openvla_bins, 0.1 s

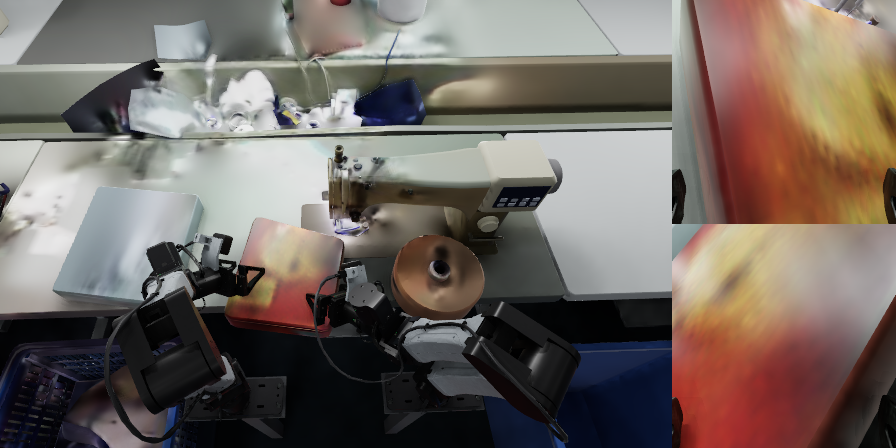R -19 161 879, -63 -25 74, 78 -12 62, 98. L -216 105 895, 59 -18 79, 81 9 -58, 98. Camera 881, 1 -56 -83

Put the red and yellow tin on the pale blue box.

126 128 128 128 128 128 255 131 128 128 128 128 127 255
